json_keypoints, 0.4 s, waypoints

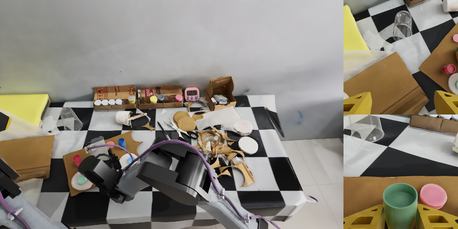R 324 227 33, 87 34 -36, 37 -93 1, 23. L 316 454 253, 55 -28 -79, -44 -90 1, 55. Camera -110 2 723, 66 -5 -75, -7 -100 0
{"right": {"points": [219.3, 186.0, 75.6, 315.6, 247.1, 32.4, 331.6, 207.2, 33.0]}, "left": {"points": [250.9, 487.1, 347.5, 300.1, 420.1, 253.1, 332.8, 487.8, 252.0]}}

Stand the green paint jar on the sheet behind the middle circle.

{"right": {"points": [219.2, 187.4, 74.5, 312.0, 257.0, 30.1, 335.2, 197.3, 31.2]}, "left": {"points": [251.9, 486.9, 347.3, 300.8, 419.5, 252.8, 333.8, 488.2, 251.8]}}
